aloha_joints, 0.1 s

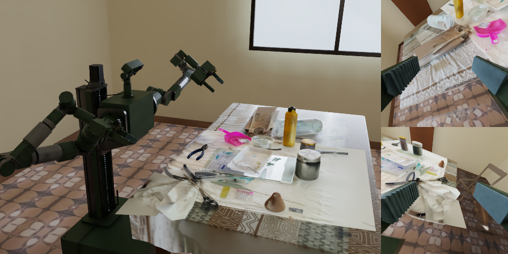R joints 141 17 -60 -137 111 86 35, 341 -466 221, 93 2 -38, 14 -95 28, 86. L joints -77 13 9 -140 -107 96 -33, 418 471 228, 77 -1 -63, -33 -86 -38, 86. Torso joints 419. Base. Head 0 40. Camera 1053 -1722 799, -32 88 -34, 94 34 0
[-1.349, 0.218, 0.164, -2.445, -1.864, 1.669, -0.574, 1.00, 2.466, 0.295, -1.045, -2.396, 1.939, 1.494, 0.612, 1.00, 0.419, 0.000, 0.000, 0.000, 0.000, 0.698]

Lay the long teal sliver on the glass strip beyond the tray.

[-1.350, 0.218, 0.164, -2.445, -1.864, 1.669, -0.574, 1.00, 2.466, 0.295, -1.045, -2.396, 1.939, 1.494, 0.612, 1.00, 0.419, 0.010, 0.004, 0.000, 0.000, 0.695]
